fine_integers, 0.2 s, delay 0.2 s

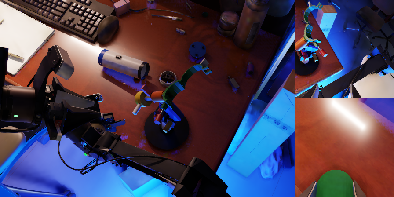R 410 189 12, 75 19 -63, 24 -97 -1, 41. L 256 119 373, 19 -85 -49, -82 -41 40, 35. Camera 2 -4 879, 48 4 -88, 2 -100 -3
40983,18870,1188,-27209,-3245,-12879,4096,25591,11863,37294,19779,-9282,7810,3515

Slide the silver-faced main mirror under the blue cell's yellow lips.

40923,18830,1003,-27221,-3266,-12935,1,25589,11860,37311,19777,-9281,7806,3486
